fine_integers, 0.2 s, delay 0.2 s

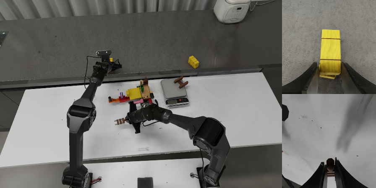R 279 78 85, 23 53 -82, -90 -20 -38, 9. L 612 181 139, 71 -1 -71, -1 -100 0, 28. Camera -98 10 933, 53 -1 -85, -5 -100 -2
27892,7781,8545,-20500,14884,1815,910,61181,18076,13936,28981,-213,12007,2752

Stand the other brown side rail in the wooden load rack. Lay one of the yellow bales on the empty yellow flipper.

31407,5014,12515,-22189,11527,-1426,0,61192,18074,13935,28984,-233,12024,2156
